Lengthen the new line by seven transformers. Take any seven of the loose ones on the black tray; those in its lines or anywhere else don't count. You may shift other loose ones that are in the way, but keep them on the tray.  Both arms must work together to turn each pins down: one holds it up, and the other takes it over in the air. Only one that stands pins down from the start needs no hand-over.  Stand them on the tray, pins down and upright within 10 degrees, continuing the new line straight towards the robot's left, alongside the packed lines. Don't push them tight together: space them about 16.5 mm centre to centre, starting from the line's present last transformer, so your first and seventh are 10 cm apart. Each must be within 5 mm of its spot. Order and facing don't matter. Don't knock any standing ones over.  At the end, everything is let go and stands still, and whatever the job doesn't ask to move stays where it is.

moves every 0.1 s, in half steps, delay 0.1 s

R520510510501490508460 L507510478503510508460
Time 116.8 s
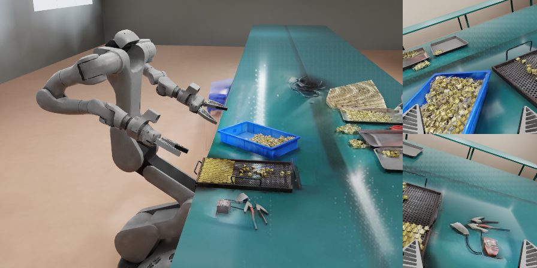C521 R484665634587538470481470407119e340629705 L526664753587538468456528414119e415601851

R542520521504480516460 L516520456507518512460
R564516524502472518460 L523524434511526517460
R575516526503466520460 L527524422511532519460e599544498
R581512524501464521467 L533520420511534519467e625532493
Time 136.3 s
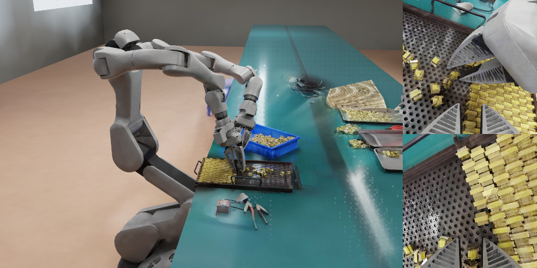C521 R543704673532592479417538540025e474585642 L541688696474576440405468501024e511594805

R503496503
R500500500500500500483
R497502499501500502483
R497502499501500502495
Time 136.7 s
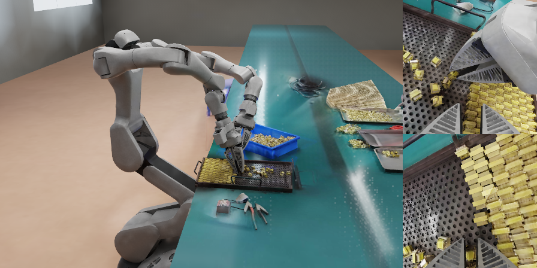C521 R544703673533592479417538540012e474583643 L541688696474576440405468501024e511594805

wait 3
R499500498500500500505
hold
R499490498 L504496494495496504500
R499482498 L508492487492494507500
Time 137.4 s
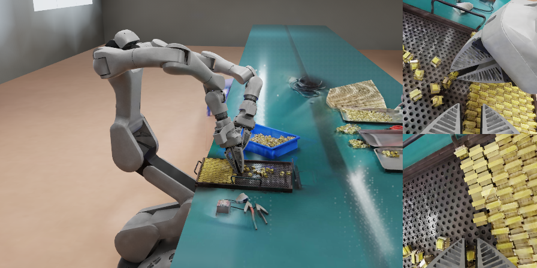C521 R543703673532592480417538540011e474583641 L541688696474575440405468501024e511594805

R503462497509504484500 L524474460477484519500
R505448496520508467500 L537460431463474528500
R508444493533512450500 L541466432462472531500
R509446490540514441500 L535472438466476529500
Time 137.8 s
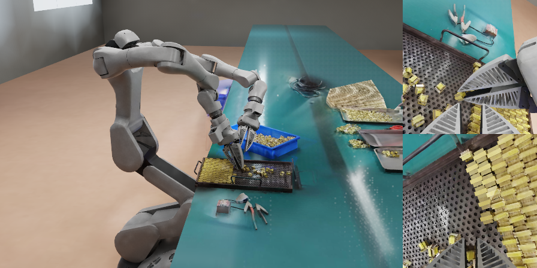C521 R545694673551585489428550548011e464583627 L548681685474556422412452495024e511600802

R501460485540514441500 L517488458480486516500
R495470487540514445500 L501504474494496506500
R490484491530512464500 L494506477
R491494493520510480500 L494506472
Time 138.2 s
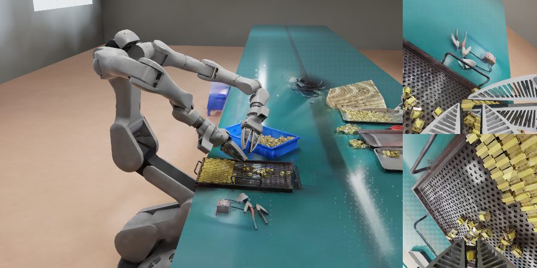C521 R546687671578563501451559564011e446591608 L550681679475548416416446495024e511604799

R497496497509504490500 L497506480
R495502498 L497504486e497512497
L500502494
L497504499
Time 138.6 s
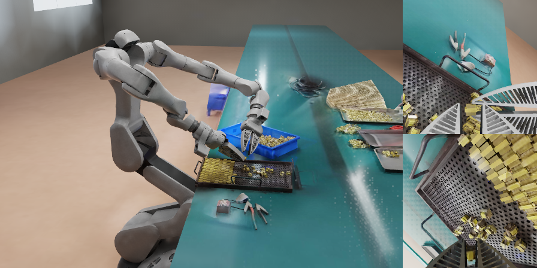C521 R545686670581558503457558569011e440595605 L549681676475547416416446495024e512606797

hold
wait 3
L499504496501496504500
L497506491505492507500
L492508484505492507500
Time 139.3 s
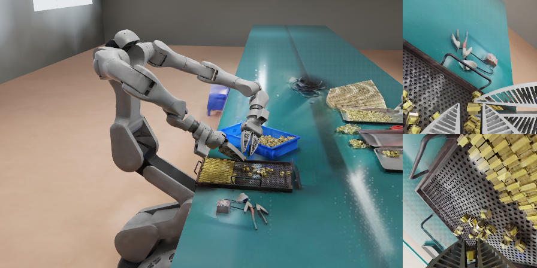C521 R545686670581558503457558569011e440595605 L549683676476548416417445492024e511607797

L491508482501494504500
L489506483
L490504484
L494500489
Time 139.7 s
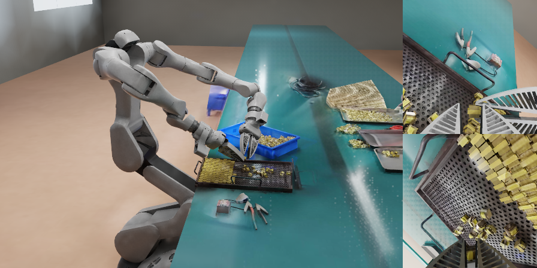C521 R545686670581558503457558569011e440595605 L548685673478549416419443489024e511608797

L497498492
L499496496
L499496498
L499496498499500503486
L499496498499500503486
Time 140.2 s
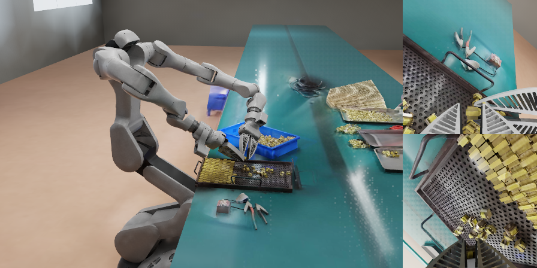C521 R545686670581558503457558569011e440595605 L547685672477549416419443489019e511608796

L502498499500500500495
L502498499500500500495
R501500502500500500520 L502498499500500500495
R501500502500500500520 L502500499500500500504
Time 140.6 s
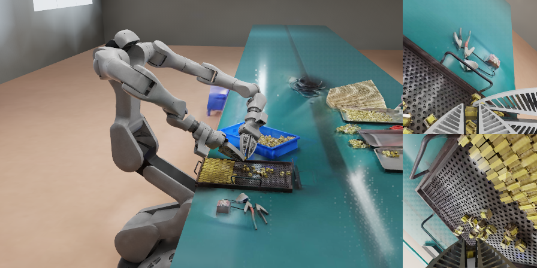C521 R545686670582558503457558569015e440595605 L547684672477548416419442489015e511608796

R500500500500500500512
hold
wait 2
R496496499 L501498502
R491492499 L501498504
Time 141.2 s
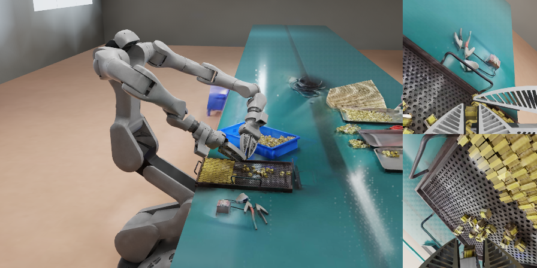C521 R545686670582558503457558569029e440595605 L548684672477548416419442489015e511608796

R482486498 L502496510501502497500
R475482494 L501494515503502497500
R441470496491498512500 L496506512519514487500
R417456500485496523500 L490518508534524477500
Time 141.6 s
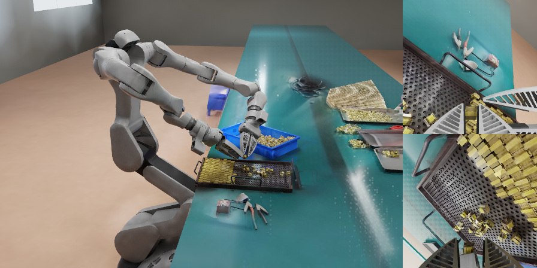C521 R540683671581559503456557569029e439592604 L547685674476551418418444489015e512606795

R407436506479492529500 L487508492544534467500
R402426510475490532500e532404518 L482510485550540461500
R419430510478490527500e535408526 L481502477551542458500
R432444505480492522500 L480500475552544460500
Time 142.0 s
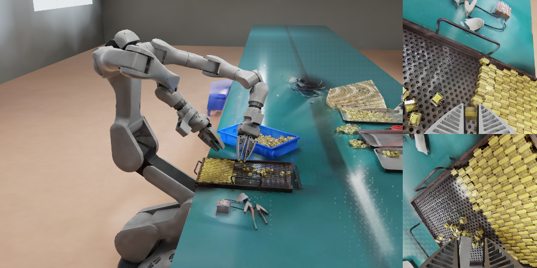C521 R519674672565576497440553560029e442578605 L543691675474580446406467496015e516594780

R468466501487494511500 L483502476545538465500
R497482499494496500500 L489506476536530470500
R501496497 L492516484521518482500
L495520487507508491500
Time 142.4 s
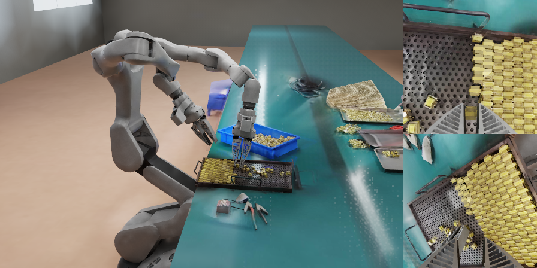C521 R513668673559580494435552555029e445568609 L539694672484596478402486512014e515583757

Re499482504 L501528497
Re499478504 L501534502
L497528499
L494520496
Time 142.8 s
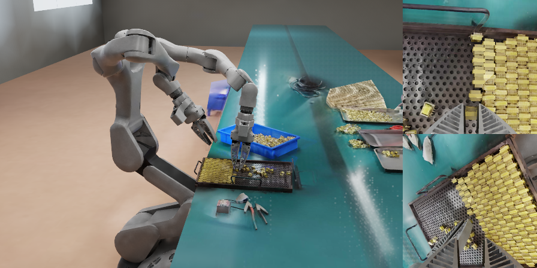C521 R513668673559580493435552555029e445566609 L539699671486597480402488514014e514584753

L492512495
L492508495
L492504496
L493502498
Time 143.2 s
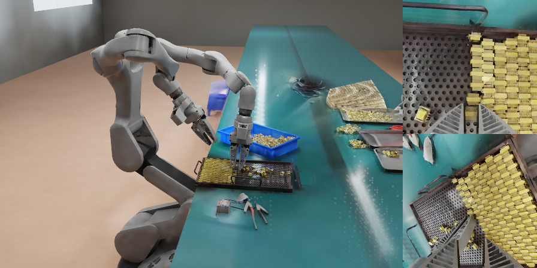C521 R513668673559580493435553555029e445566609 L538701670486597481402489514014e514586752

Re499484504 L495502498
Re499486504 L497502499
R503496501
hold
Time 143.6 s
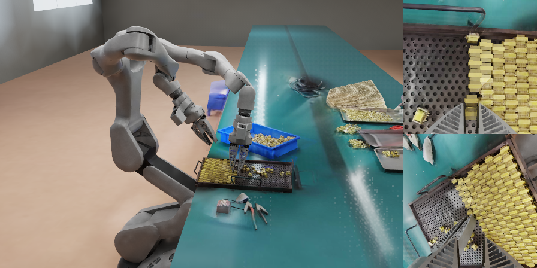C521 R513668673559580493435553555029e445564610 L537701670486597481402489514014e514586752

hold
L498502501500500500514
L500502500500500500512
L500500500500500500508
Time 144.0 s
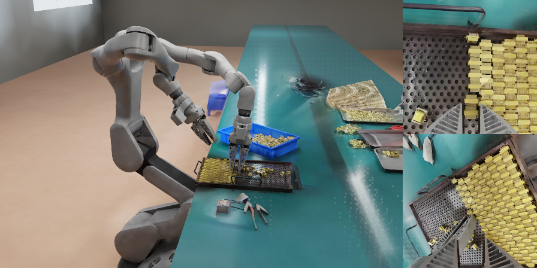C521 R513668673559580493435553555029e445564610 L537701670486597481402489514025e514586752

hold
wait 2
L500494500
L500488500
L503476501500498500500
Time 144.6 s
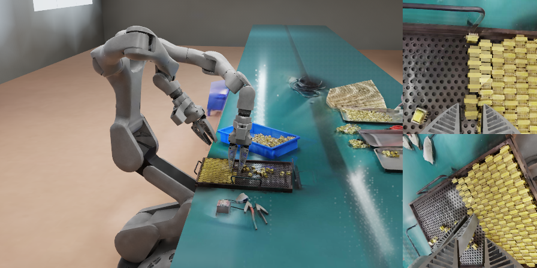C521 R513668673559580493435553555029e445564610 L537701670486597481402489514025e514586753

L505468502500494500500
L521468518501474496500
L537470533500456494500
L541490555501442496500
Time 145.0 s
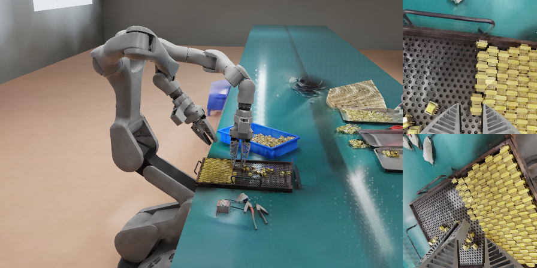C521 R513668673559580493435553555029e445564610 L542693671493597477400492497025e515584757

Re499486504 L545506565502436495500
Re499484504 L560498566500426489500e510498562
R503496501 L576488575502414487500e508508576
R495500498 L576490581502410487500e507510578
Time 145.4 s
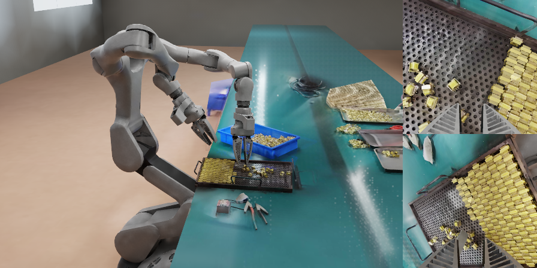C521 R513668673559580493435553555029e445563610 L547694677503597475405495470025e517585766

R489500493 L579494589502404489500e505508579
R486498490 L567504586504416492500e503504563
R483496487 L554514580508432497500e503500544
R484496486 L537520561508456499500e501494521
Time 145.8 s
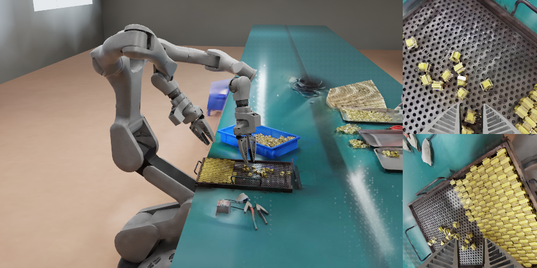C521 R511668672559580494435552555029e443563609 L555695683515596477419498441025e518586772

R488496490 L521514516501486497500
R493498492 L506502494
R498500494 L506500500
R501500496
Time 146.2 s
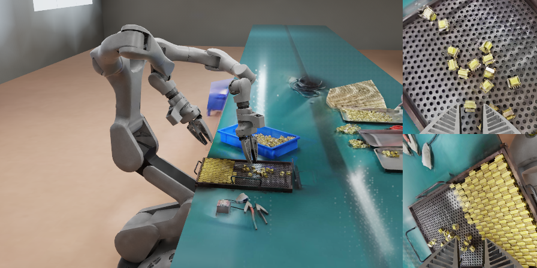C521 R509667671559580494435552555029e441563608 L558697688518597481427499431025e518586774

R501500496
hold
hold
hold
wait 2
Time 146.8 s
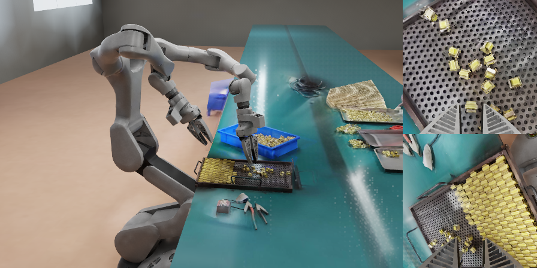C521 R508667671559580493435553555029e441562608 L558697688518596481427500431025e518586774

hold
L501508497
L501514497502502499500
L502522495
L502526495e499496479
L501524497e500494481
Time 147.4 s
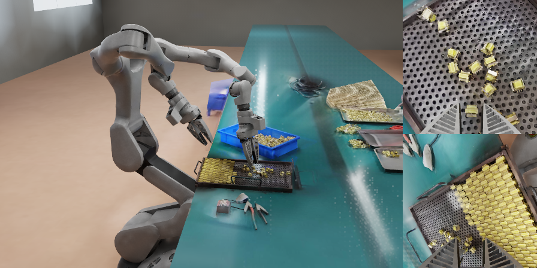C521 R509667671559580493435553555029e441562608 L559701687518597481427500432025e518587772

L510508492
L506502494
hold
hold
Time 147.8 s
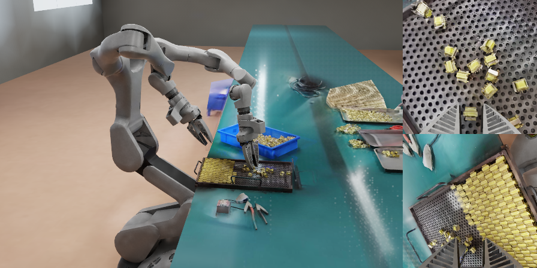C521 R509667671559580493435553555029e441562608 L559703686518597481427501432025e518586770

hold
L502500499500502500484
L500500500500502500484
L499500503500500500494
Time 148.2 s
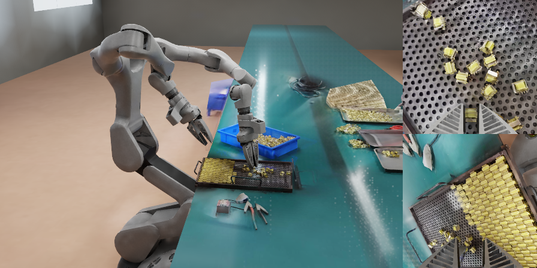C521 R509667671559580493435553555029e441562608 L559703686518596481427500432015e518586770

L499500503500500500495
L497490499501500502495
L497480499501500502495
L492466495501512502504
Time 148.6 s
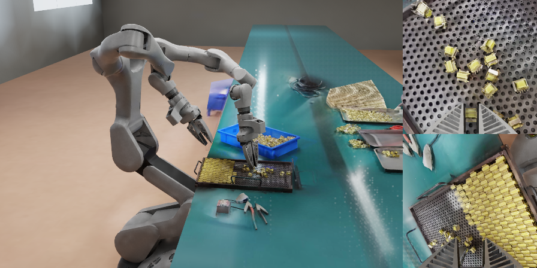C521 R509667671559580493435553555029e441562608 L559702687518597482427501432015e518585770

L483458487499524503500
L471460479497546503500
L458466473496564506500
L443478472499574509500e492438465
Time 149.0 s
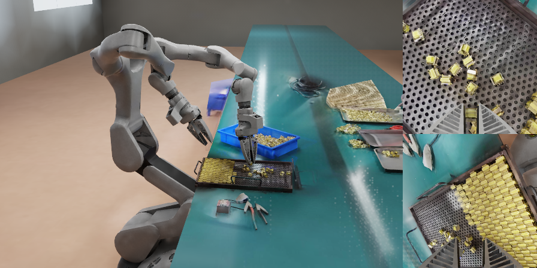C521 R509667671559580493435553555029e441562608 L554696683510597477413497450015e517581769

L435482466500584511500e485428448
L439482460497588510500e483440442
L438486463497590510500e483458440
L449500478498570507500e488480453
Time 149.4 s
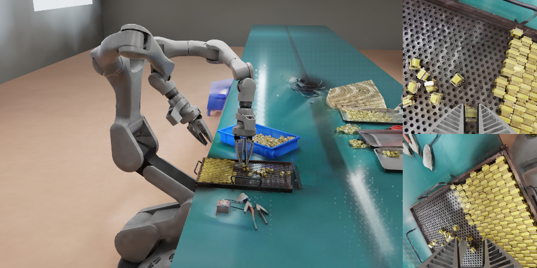C521 R509667671559580493435553555029e441562608 L545696678495596474401491488015e516574763

L468510488499546504500e493498469
L490514489500516500500
L498522494
L495522498
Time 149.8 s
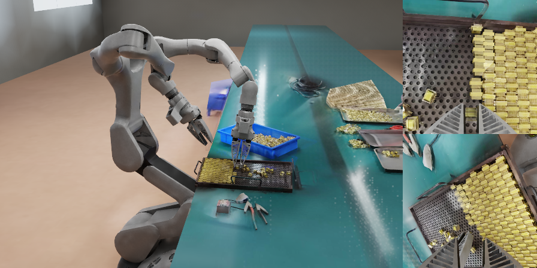C521 R509667671559580493435553555029e441562608 L540698676485596476402489514015e515573757

L494518496
L492510495
L491504493
L489500493
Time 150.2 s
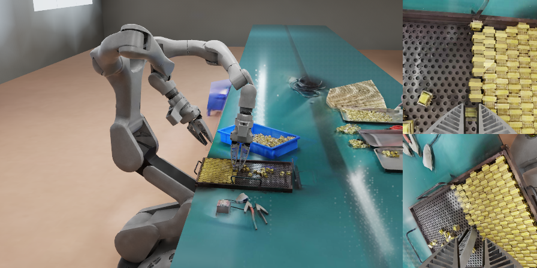C521 R509667671559580493435553555029e441562608 L539701675486596477402489514015e515575756

L490500495
L493500498
L495500498
L495500498
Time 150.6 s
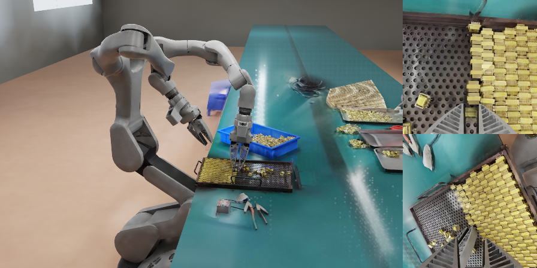C521 R509667671559580493435553555029e441562608 L538701675486596477402489514015e515575755

L496500499
hold
hold
hold
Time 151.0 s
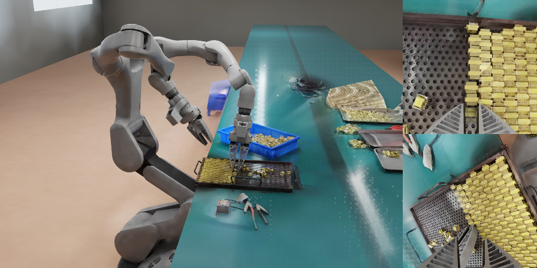C521 R509667671559580493435553555029e441562608 L537701674486596477402489514015e515575755

hold
L499500498
L499502496
L499502496
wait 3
L502500499499500498514
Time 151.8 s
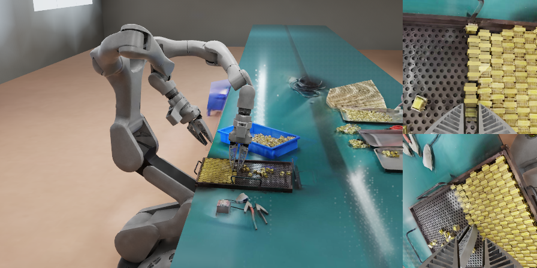C521 R509667671559580493435553555029e441562608 L537702674486596477402489514015e515576755

L502500499500500500509
L498500501500500500505
hold
hold
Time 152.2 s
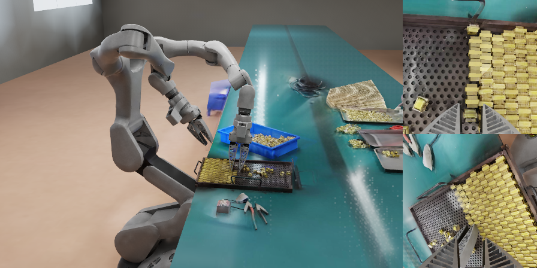C521 R509667671559580493435553555029e441562608 L537702674486596476402489514024e515576755

hold
L500494500
L500488500
L502476499500502500500
L503466501500504500500
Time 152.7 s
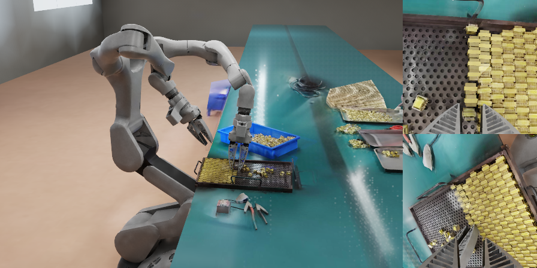C521 R509667671559580493435553555029e441562608 L537700674485596476402489515024e514574755

L510468511504524492477
L518472521506544487477
L521478518507562483500
L525486523509572478500
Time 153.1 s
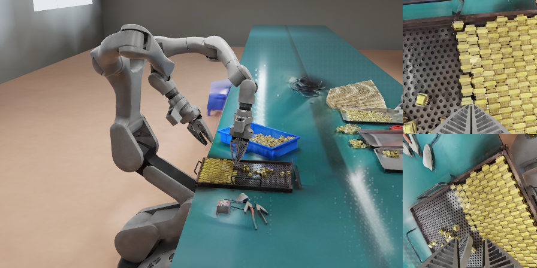C521 R509667671559580493435553555029e441562608 L538696678486598483407492535000e513570754

L524488525509578478500
L521488524510578480500e494484494
L518494521508568482500e496488495
L514502521508558487500
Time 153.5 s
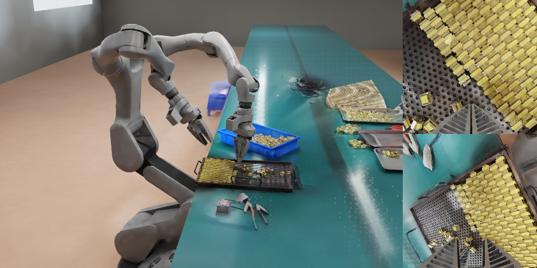C521 R509667671559580493435553555029e441562608 L543695684495600496436500577000e512566751

L509508512505538492500
L505516502502518495500
L505520502501506496500
L503520501
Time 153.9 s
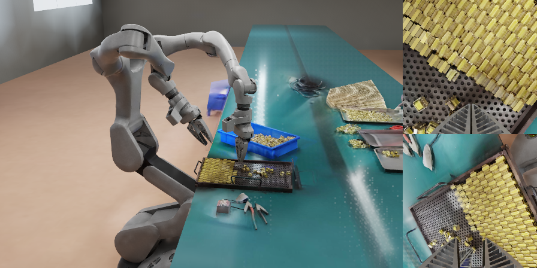C521 R509667671559580493435553555029e441562608 L544697686499600499455500589000e511566750

L503512501
L505506502
L507502502
L507500502e495496493
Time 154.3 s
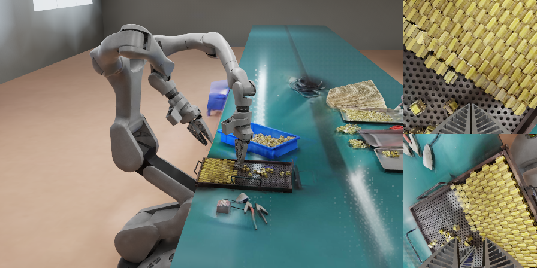C521 R509667671559580493435553555029e441562608 L544699686499600499455500589000e511567750

L506500500e495496493
L501496496
L499498496
hold
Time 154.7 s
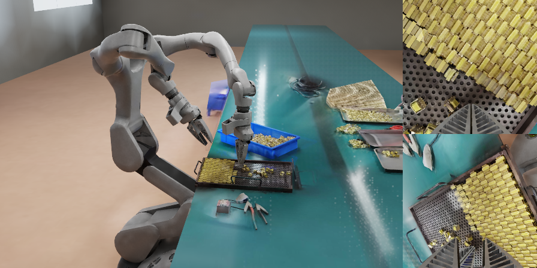C521 R509667671559580493435553555029e441562608 L545699686500600500456500590000e511566749

hold
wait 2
L500506500
L501514502
L501522502
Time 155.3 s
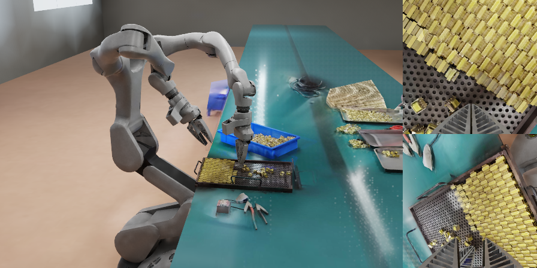C521 R509667671559580493435553555029e441562608 L545699686500600499456501590000e511567749

L501528502
L501526502
L501524504
L504514505
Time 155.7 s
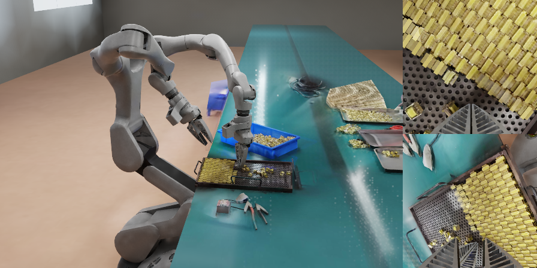C521 R509667671559580493435553555029e441562608 L545704686500600499455501589000e511569748

Re499486504 L506508504
Re499486504 L515504507
R503496501 L522504513
L528502518
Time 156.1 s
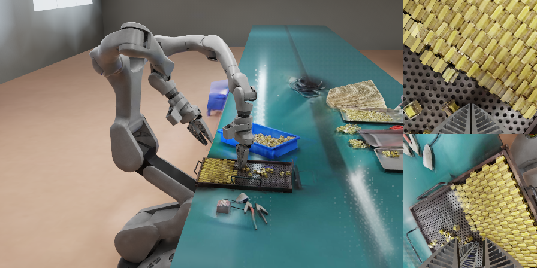C521 R509667671559580493435553555029e441561608 L546705687500600499456501590000e511570748

L530502519e498504494
R508506504507512502494 L530504517e497506492
R518510508515522501494 L526498508
R530516513522534501500 L518500508
